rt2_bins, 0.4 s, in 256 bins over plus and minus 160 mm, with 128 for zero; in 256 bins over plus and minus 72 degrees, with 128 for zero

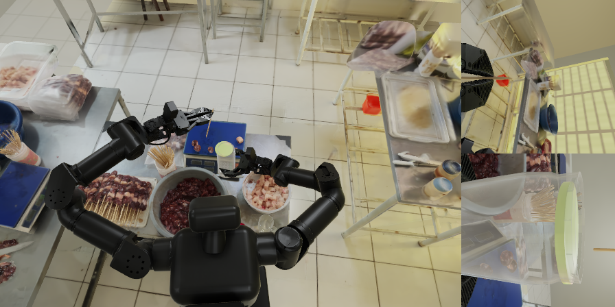R 502 -21 199, 35 89 -29, 93 -36 0, 90. L 528 1 548, 47 -85 -25, -88 -44 -19, 3. Camera -180 -44 1427, 51 -2 -86, -6 -100 -1

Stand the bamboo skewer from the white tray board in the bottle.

0 128 128 128 128 128 128 122 101 101 139 104 138 113 255
